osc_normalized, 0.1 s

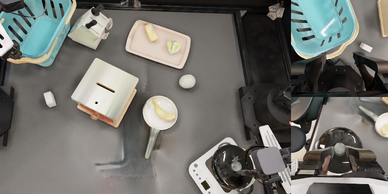R -175 -258 172, -15 50 -86, 97 25 -2, 23. L 141 330 188, 12 -11 -99, -70 -71 -1, 52. Camera -183 40 781, 30 -10 -95, -4 -99 10

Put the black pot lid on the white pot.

[-0.005, -0.044, -0.001, 0.004, -0.001, 0.003, 1.00, 0.000, 0.000, 0.000, 0.000, 0.000, 0.000, -1.00]
